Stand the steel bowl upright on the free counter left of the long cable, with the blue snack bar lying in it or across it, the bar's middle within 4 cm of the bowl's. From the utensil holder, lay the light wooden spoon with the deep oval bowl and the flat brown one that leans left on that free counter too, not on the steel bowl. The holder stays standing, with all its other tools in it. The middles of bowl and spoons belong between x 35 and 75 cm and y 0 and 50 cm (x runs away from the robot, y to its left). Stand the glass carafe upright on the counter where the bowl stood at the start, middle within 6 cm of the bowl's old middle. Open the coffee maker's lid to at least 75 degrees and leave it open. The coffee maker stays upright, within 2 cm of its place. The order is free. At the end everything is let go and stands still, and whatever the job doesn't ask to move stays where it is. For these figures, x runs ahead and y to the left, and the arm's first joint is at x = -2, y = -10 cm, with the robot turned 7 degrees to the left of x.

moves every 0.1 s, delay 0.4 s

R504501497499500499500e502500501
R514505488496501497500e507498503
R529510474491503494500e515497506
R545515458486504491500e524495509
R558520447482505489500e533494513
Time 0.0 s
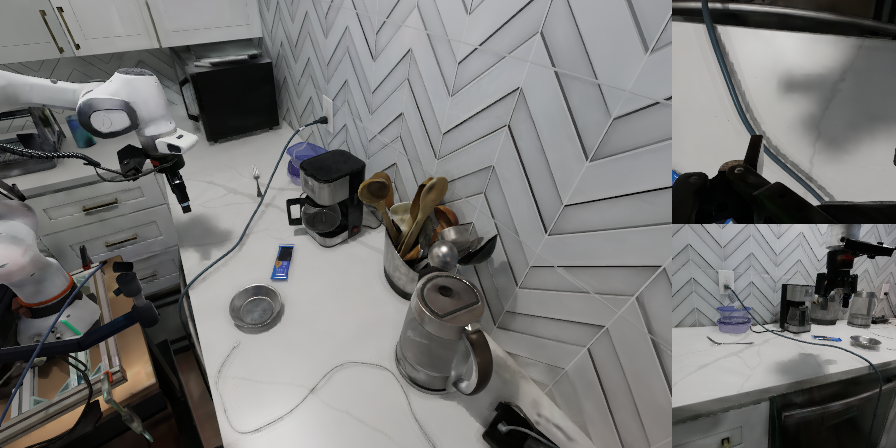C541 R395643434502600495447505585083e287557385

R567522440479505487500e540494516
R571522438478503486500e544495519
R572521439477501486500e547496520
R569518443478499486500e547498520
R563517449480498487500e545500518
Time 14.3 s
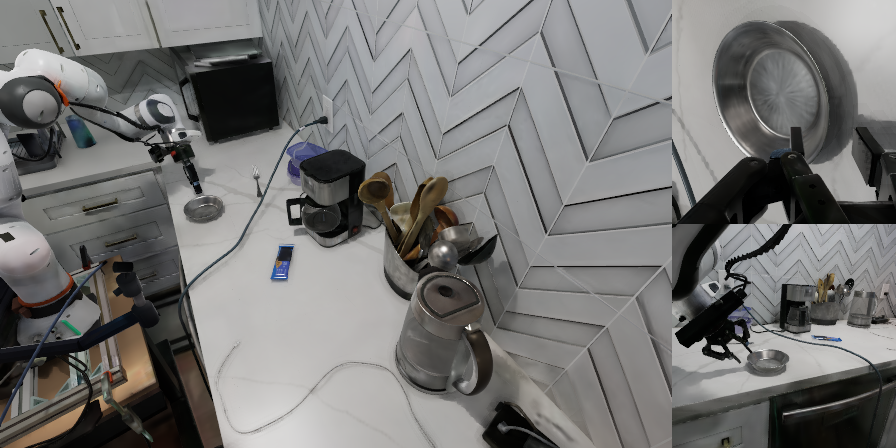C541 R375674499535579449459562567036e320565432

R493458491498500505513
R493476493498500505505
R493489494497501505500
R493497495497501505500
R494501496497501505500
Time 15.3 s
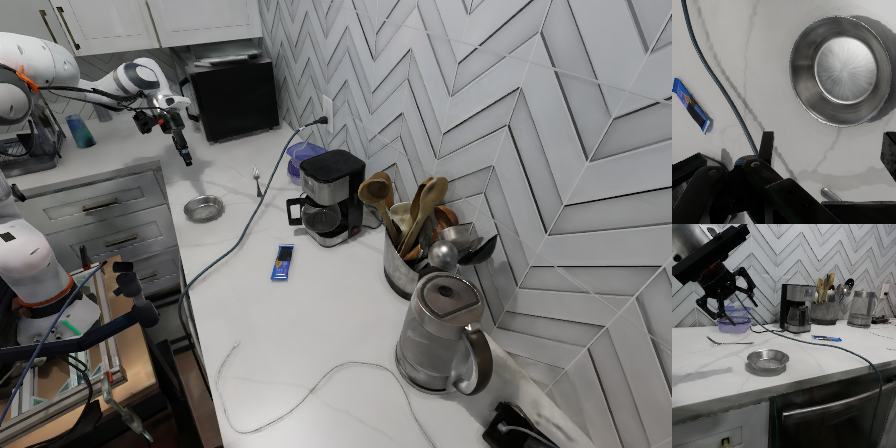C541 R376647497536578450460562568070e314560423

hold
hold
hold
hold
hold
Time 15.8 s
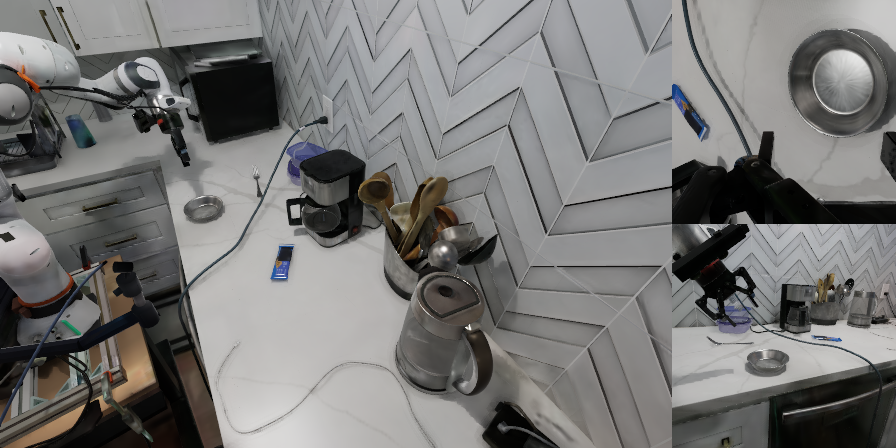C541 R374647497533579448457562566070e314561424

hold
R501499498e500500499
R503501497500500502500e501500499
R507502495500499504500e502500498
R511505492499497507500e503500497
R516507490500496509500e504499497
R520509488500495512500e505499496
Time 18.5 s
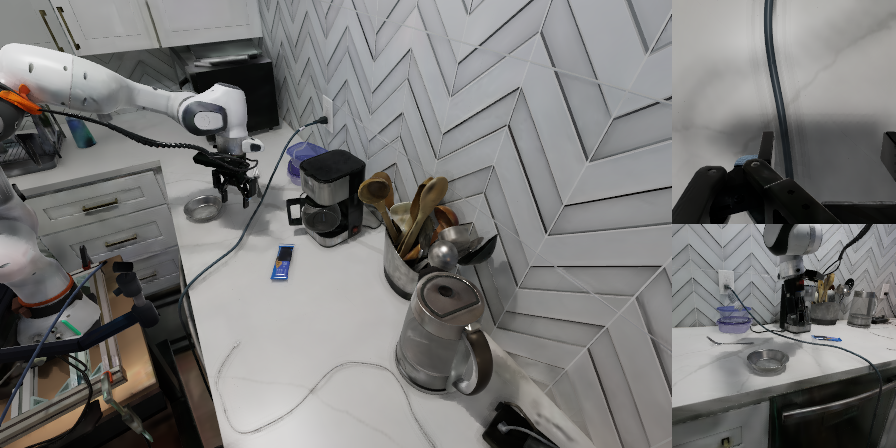C541 R422661456489597480406496534070e329561412

R525501453511489494500e494496485
R522500455510490493500e493495486
R519499458508492492500e492495488
R515498462507493492500e491495489
R511498467506494493500e490495490
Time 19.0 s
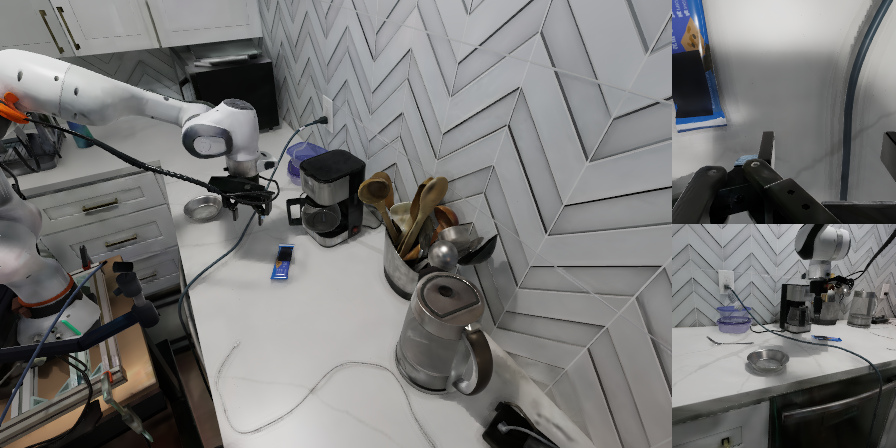C541 R436662438490599496402491517070e331561407

R508498473505495493500e490495491
R505498478504496494500e490496493
R502499485503497495500e490496494
R499499491502499496500e490496496
R498499495501500496500
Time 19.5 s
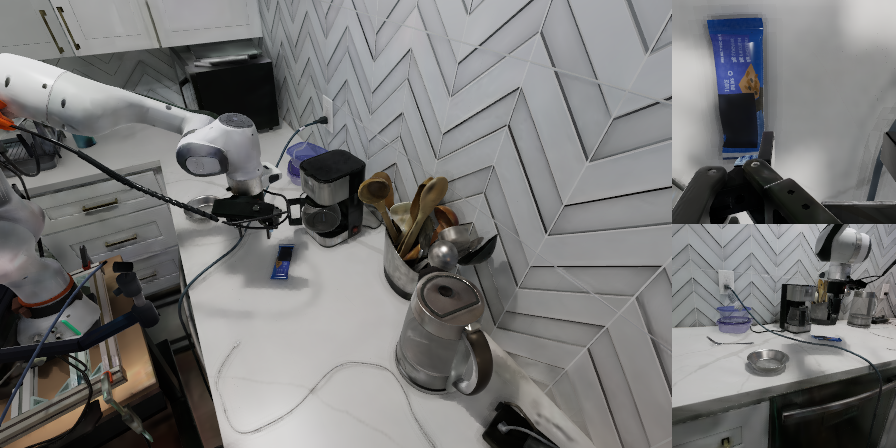C541 R444662423495600504400495506069e332561403

R497500497501500496500
R497500498501500496500
R497500498501500496500
R497499498501500497500
R496499498
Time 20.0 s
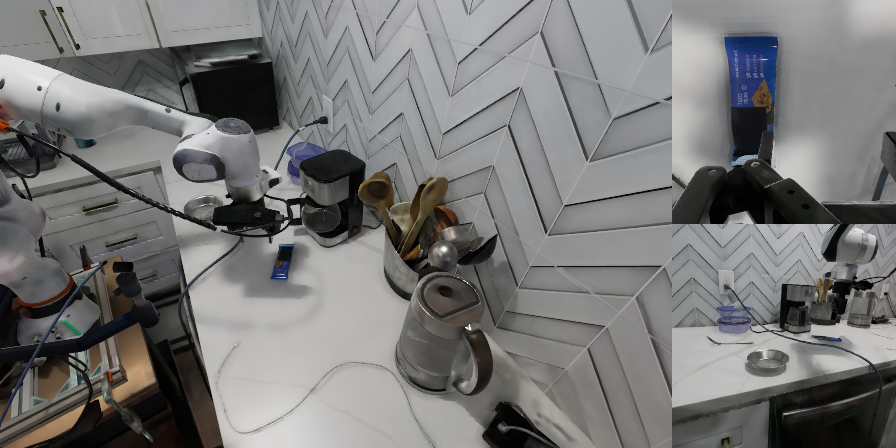C541 R446661419497600506400497503069e332561402

R497499499
R498499500
hold
hold
hold
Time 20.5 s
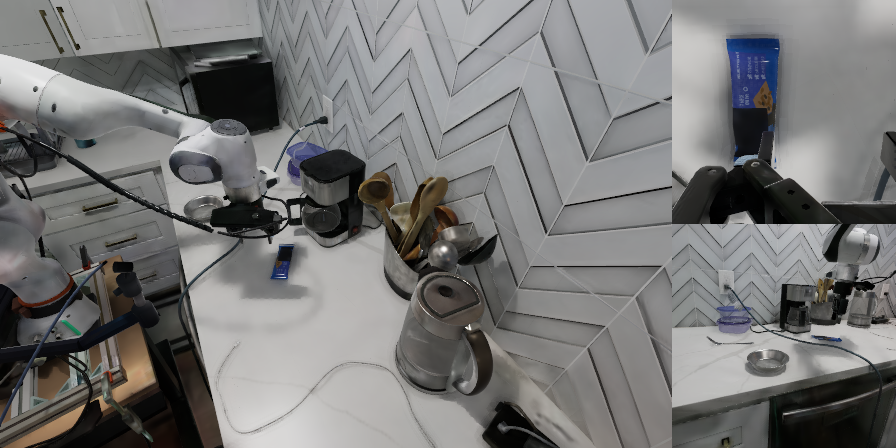C541 R445661418499600507400499503069e331560402

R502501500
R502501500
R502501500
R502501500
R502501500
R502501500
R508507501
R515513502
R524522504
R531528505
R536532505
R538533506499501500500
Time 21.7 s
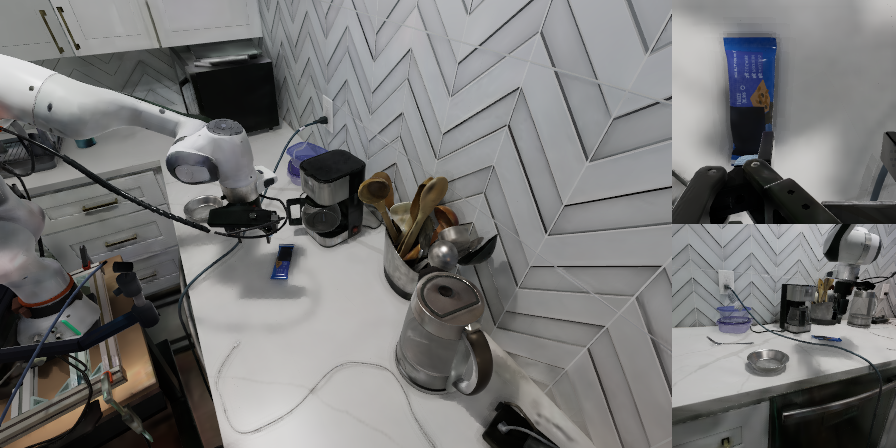C541 R445662418500600507400500503069e330560402

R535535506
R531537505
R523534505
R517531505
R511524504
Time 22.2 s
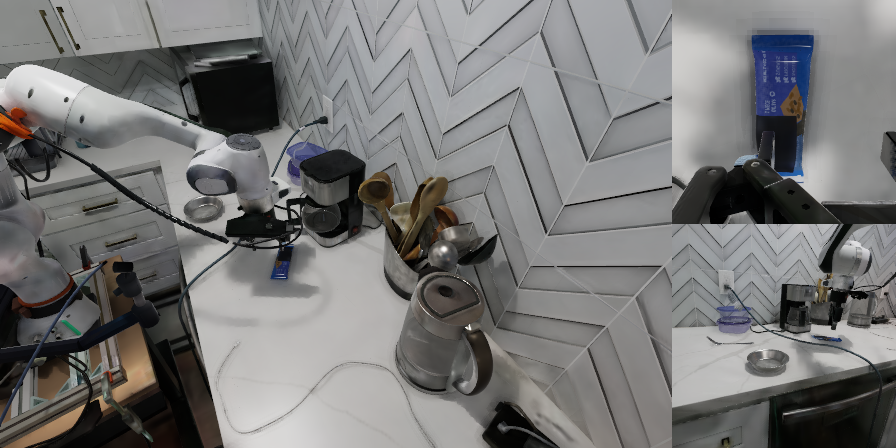C541 R453672420500600507400500503069e340564405

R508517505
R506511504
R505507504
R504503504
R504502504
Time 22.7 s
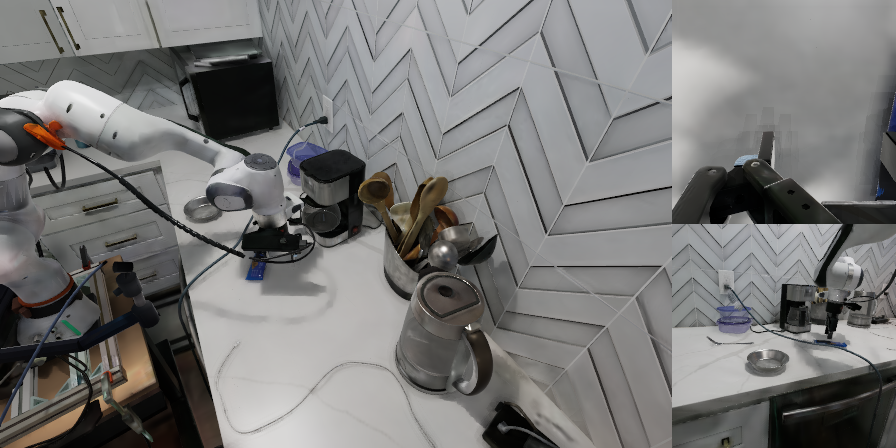C541 R459684420500600506400500504069e348570407

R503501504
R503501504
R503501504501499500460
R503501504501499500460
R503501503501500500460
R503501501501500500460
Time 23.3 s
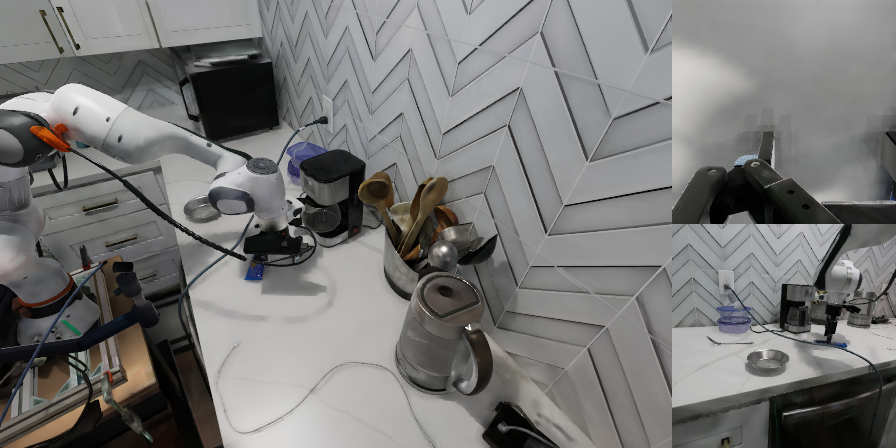C541 R459686421500600506400500504069e350571408

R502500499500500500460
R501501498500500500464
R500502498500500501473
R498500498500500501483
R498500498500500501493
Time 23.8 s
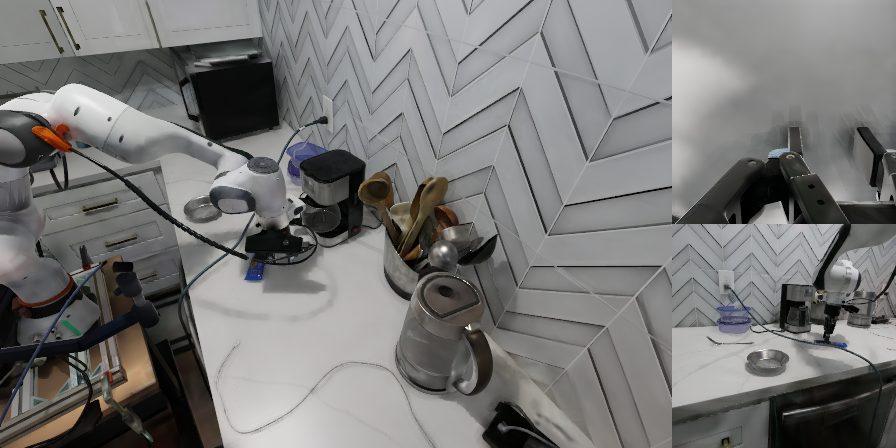C541 R460686422500600507400500503031e350571408

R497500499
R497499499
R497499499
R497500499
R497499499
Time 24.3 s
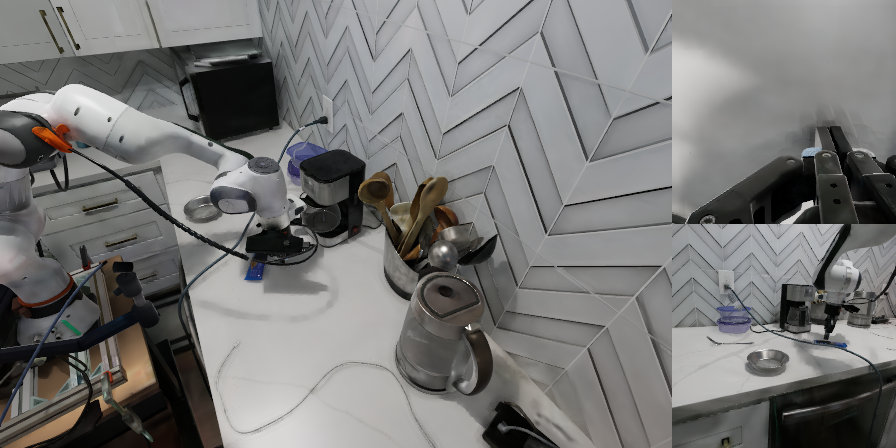C541 R461686422501600507400500503000e350571408

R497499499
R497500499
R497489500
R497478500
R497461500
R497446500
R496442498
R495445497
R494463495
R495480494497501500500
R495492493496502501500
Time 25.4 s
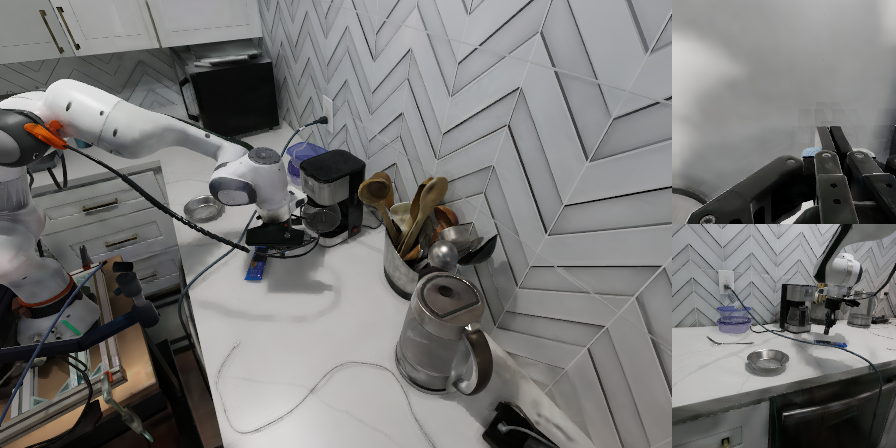C541 R461677423500600509400500503000e349570407

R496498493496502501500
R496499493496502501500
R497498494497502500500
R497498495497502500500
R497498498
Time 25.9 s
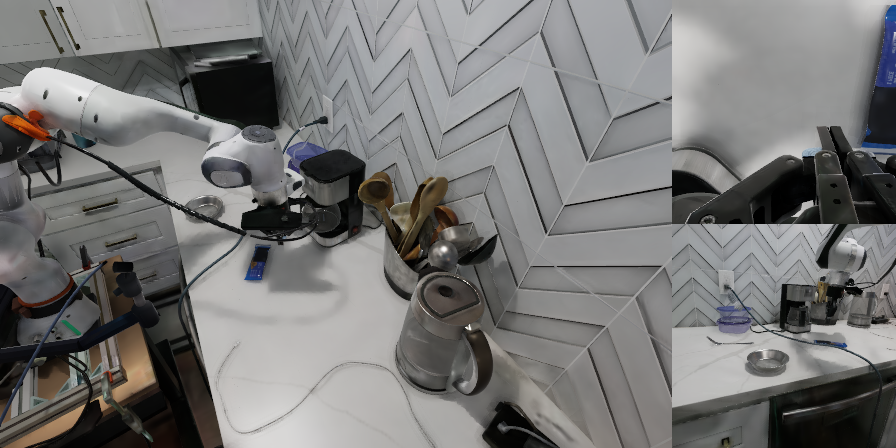C541 R461666423500600510400500502000e345567406

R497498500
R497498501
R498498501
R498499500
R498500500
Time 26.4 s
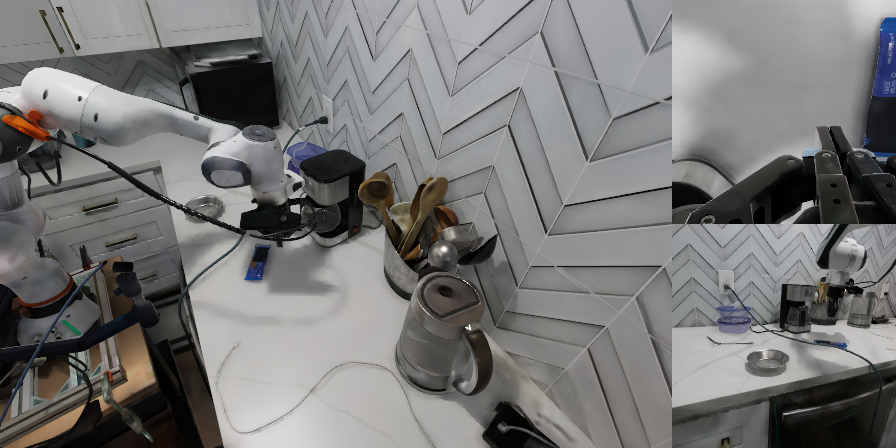C541 R461666421500600507400500503000e345567406

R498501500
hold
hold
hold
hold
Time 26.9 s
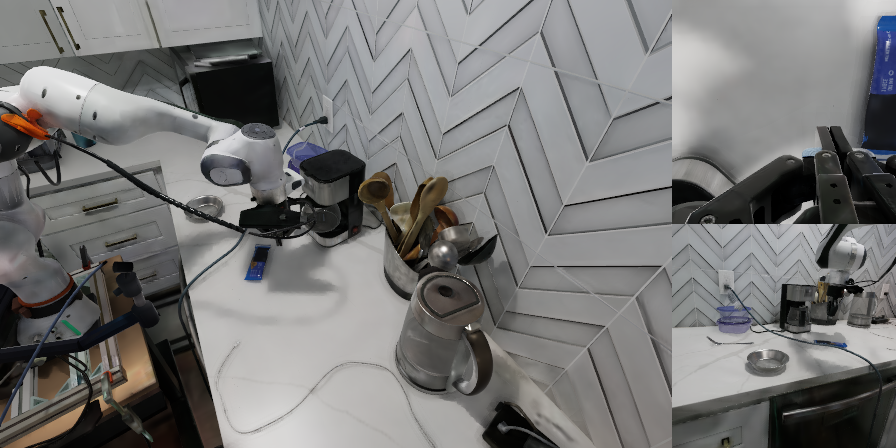C541 R460665422500600507400500504000e344567406

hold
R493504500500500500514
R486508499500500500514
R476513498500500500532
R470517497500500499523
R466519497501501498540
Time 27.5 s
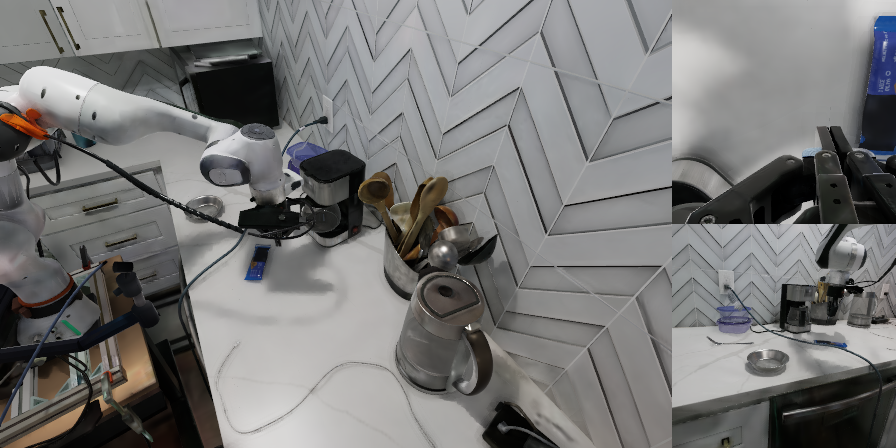C541 R460666422500600507400499504001e343567406

R464520497501501498533
R467524498501501498536
R471527499500501497527
R481528500500501497519
R489527501500501498510
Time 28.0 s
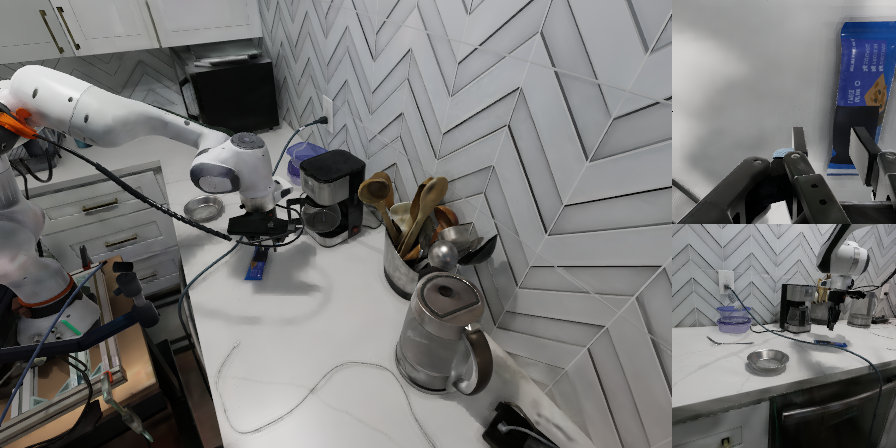C541 R451672421498600507400498504036e339564405

R496521501
R502516502
R506511503
R507510503
R508508503
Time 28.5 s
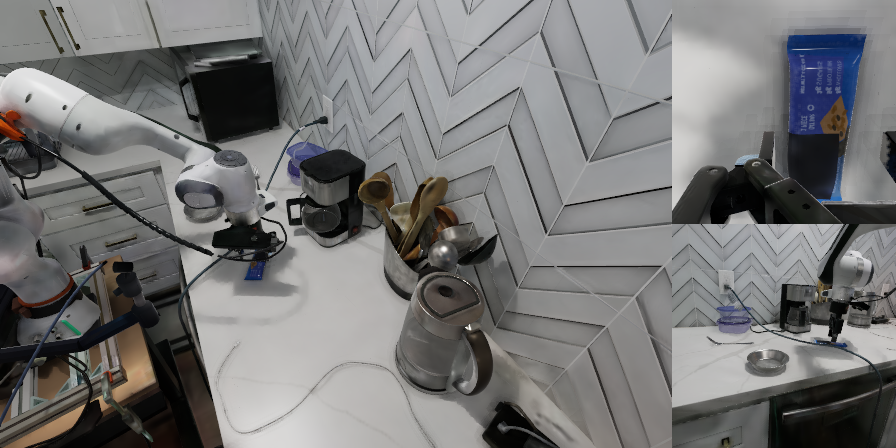C541 R440682420498600506400498504069e335562404

R509507503
R509505504
R509505504
R509504504501500498460
R509504504501500498460
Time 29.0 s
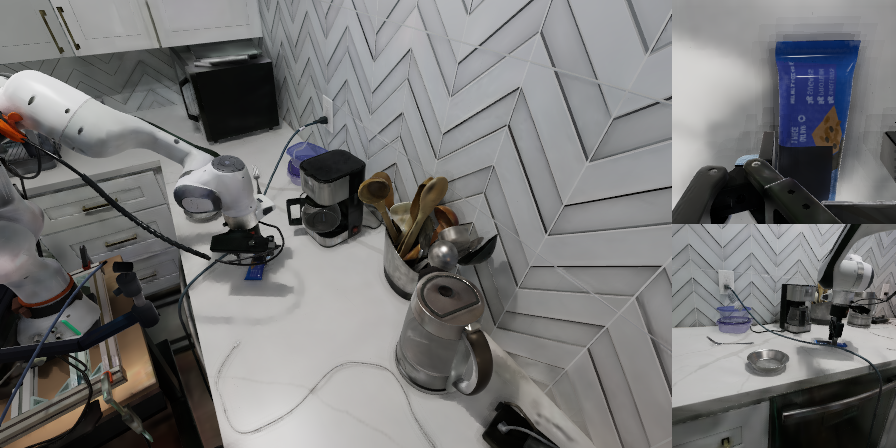C541 R439684420498600506400498504069e335562404

R508504503501500499460
R506503503501501499460
R505502502501501500460
R504501501501500500461
R501503500501500500465
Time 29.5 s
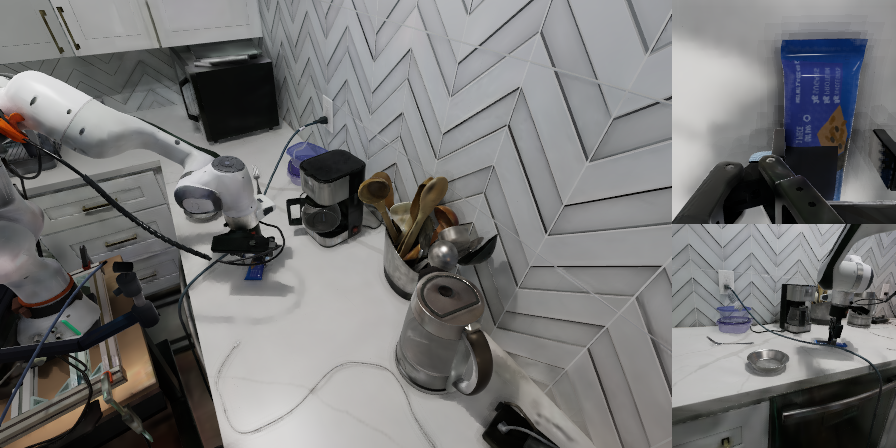C541 R440685420500600506400499504051e335562404

R501502499500500500465
R500502499500500500465
R500502499
R500502499
R500502499
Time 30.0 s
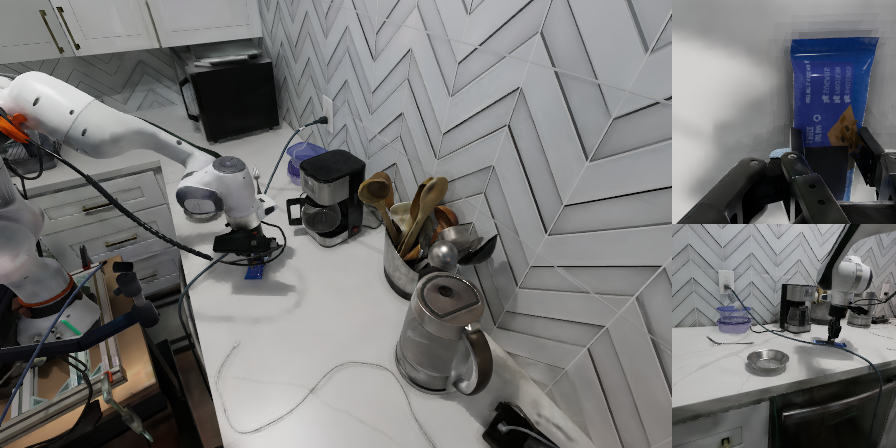C541 R441685421500600507400500505035e336562405

R500502499
R500492499
R500481499
R500463499
R500446499
R496438498
R493436497
R490450495
R489466494
R489479493498501502490
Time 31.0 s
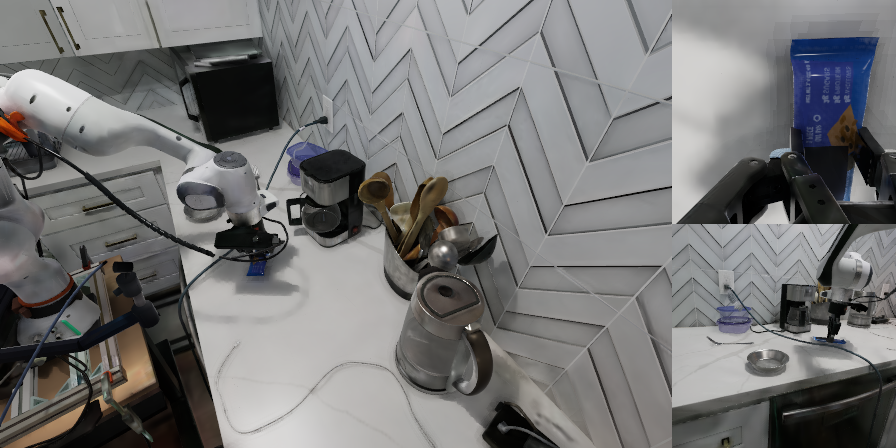C541 R444680422501600508400501505035e335562404

R489486493497501502490
R490488493497501502490
R492487495
R494489497
R496492499
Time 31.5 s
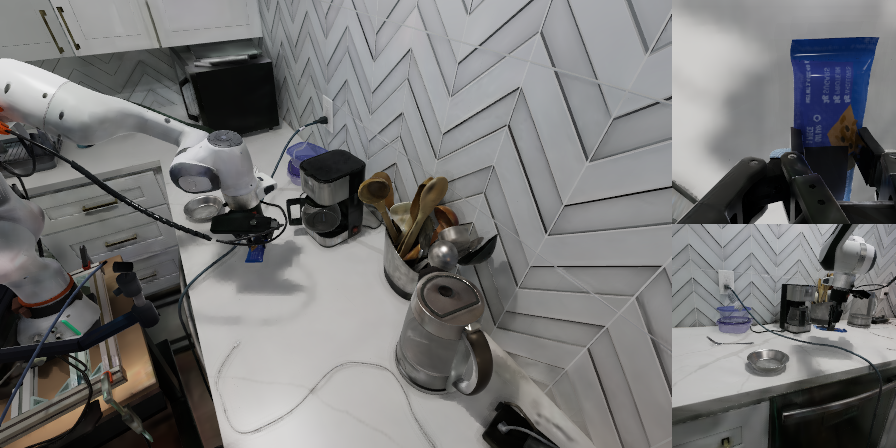C541 R444669422502600509400501504035e330560402

R498497500
R499501501
R499504502
R499504502
R500504501
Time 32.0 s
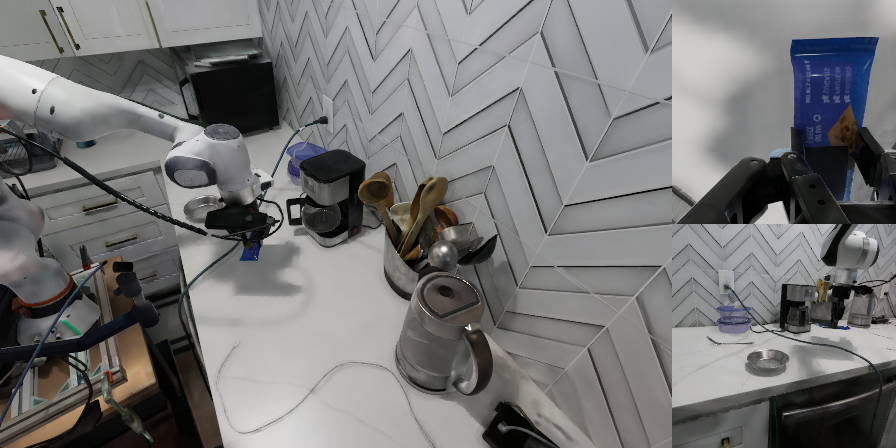C541 R442665420500600507400500505035e328559402

R501503500
R502502500
R502502500
R502501500
R502501500
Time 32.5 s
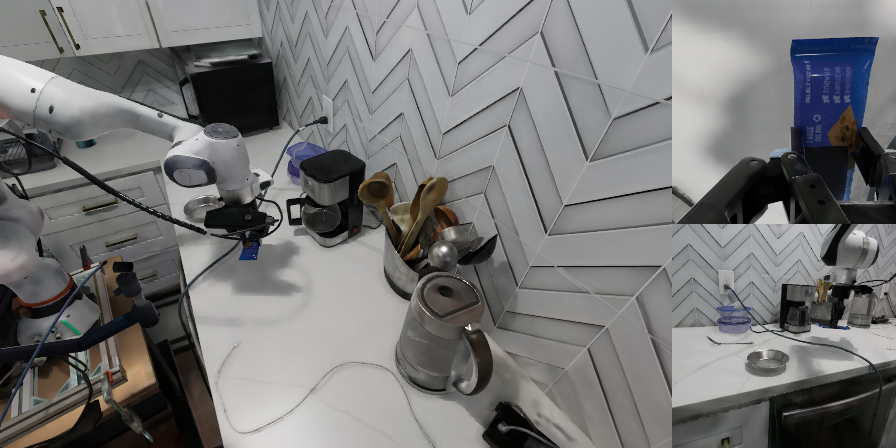C541 R441665421500600507400500505035e328559402

R495501508
R487501516
R478500526
R470498532
R464495535
R461493535
R460492534
R460492533
R460493532
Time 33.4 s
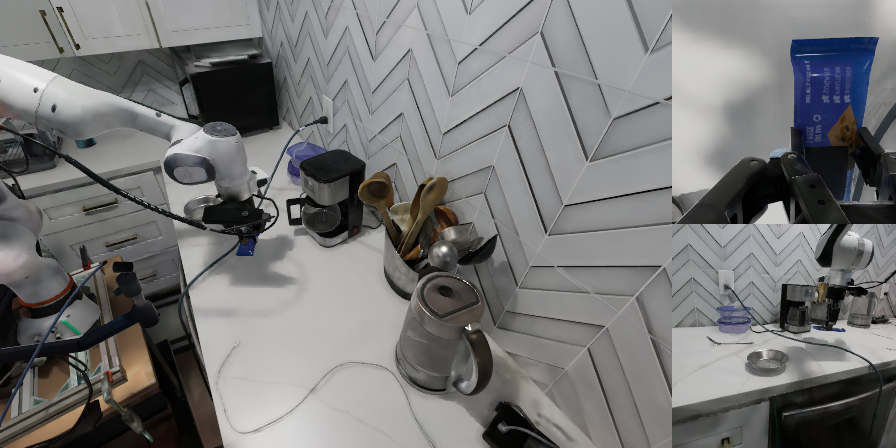C541 R436667428498600506400498505035e326558402

R461494532
R461494531
R462494531
R462494531
R463495532
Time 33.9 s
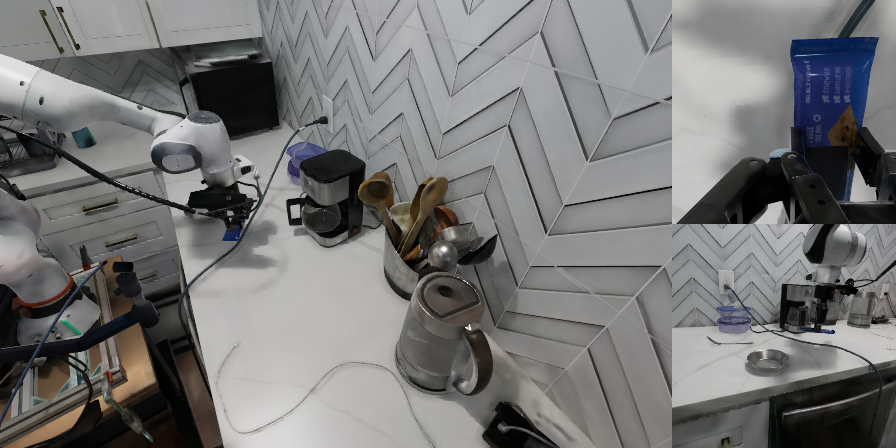C541 R423666442498600506400498504035e317556401

R463495532
R463495532
R464495532
R464495532
R464496532
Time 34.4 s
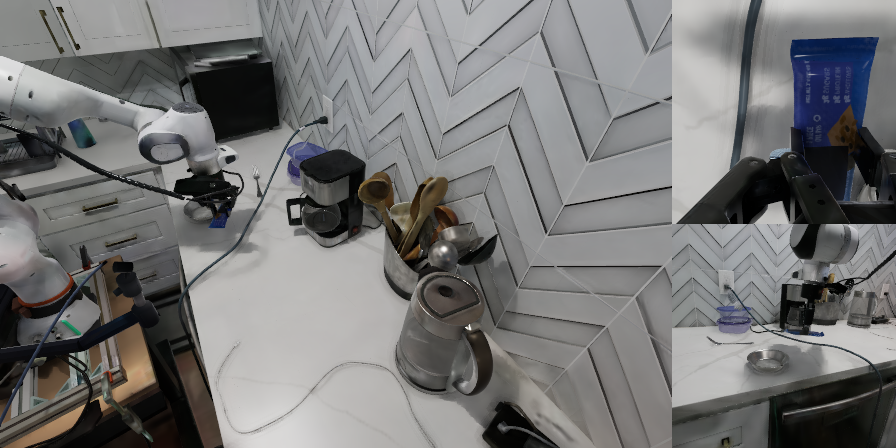C541 R409665455498600506400498504035e310555400

R464497532
R466504532
R468509533
R472519530
R476527529
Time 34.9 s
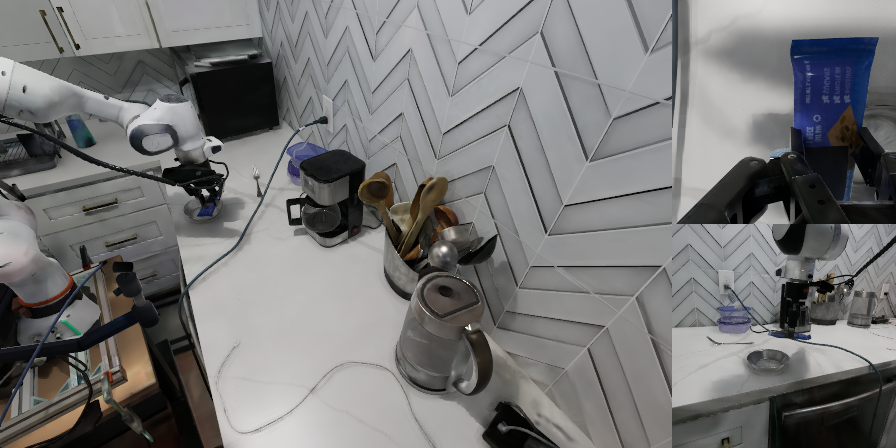C541 R396665468499600505400499504035e305555400

R483530523
R489530519
R494524515
R497517512
R498510509
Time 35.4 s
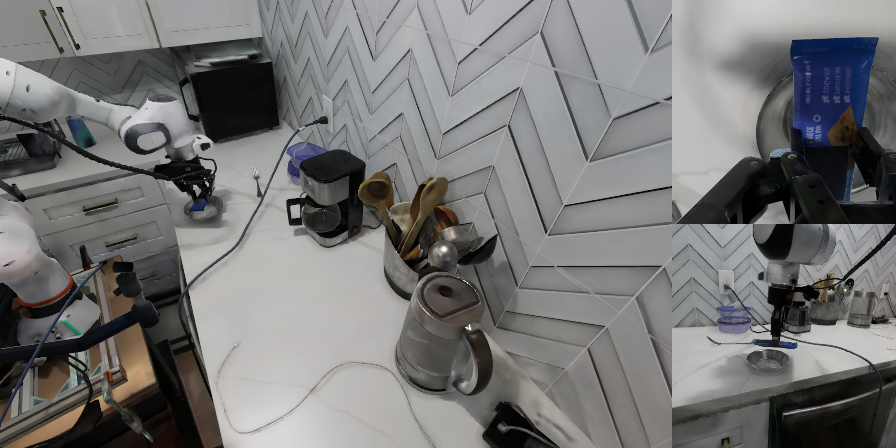C541 R385670479501600505400501504035e304555401

R498506508
R498504506
R498504506
R498504505
R498504505
